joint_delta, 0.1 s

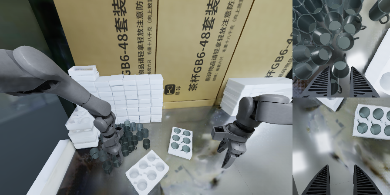R joints 41 -86 -114 -128 11 -53 58, 389 -359 182, 1 0 -100, 98 -21 1, 75. L joints -51 23 155 -88 -139 29 13, 451 219 54, 0 0 -100, -39 -92 0, 61. Base. Camera 51 24 778, 84 1 -55, 1 -100 0

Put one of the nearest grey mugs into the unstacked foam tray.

R500500500500500500500499 L503497498505497501504495
